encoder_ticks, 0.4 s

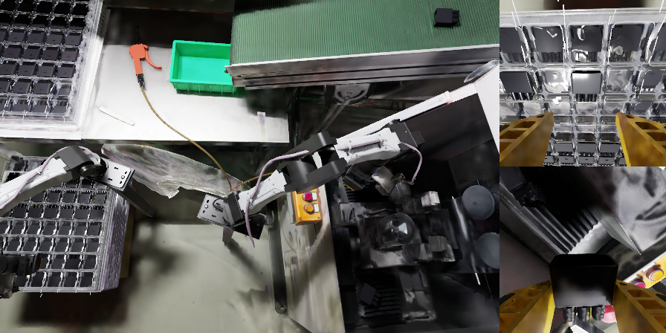R joints -52 119 106 -79 6 57, 226 -551 108, -10 -3 -99, -94 33 9, 50. L joints 154 160 93 -27 2 -43, -364 412 -231, 6 0 -100, -30 95 -2, 62. Camera -161 -247 956, 34 2 -94, 32 -94 10
1452,3407,3250,1153,2120,2698,50,3800,3864,3106,1743,2068,1555,62

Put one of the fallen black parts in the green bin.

1472,3298,3232,1101,2105,2709,8,3799,3844,3099,1740,2060,1559,63
